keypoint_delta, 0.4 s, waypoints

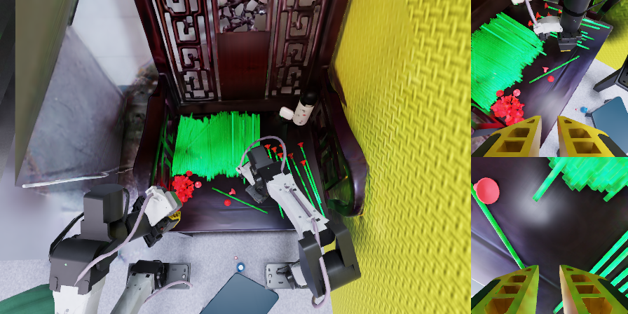R 68 848 198, -9 100 5, 73 3 68, 18. L -167 625 96, 58 71 39, 58 -2 -81, 13. Camera 906, -2 93 36, 100 2 0

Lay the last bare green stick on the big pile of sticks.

R473508461495499507468496516 L500500500498500504503500497
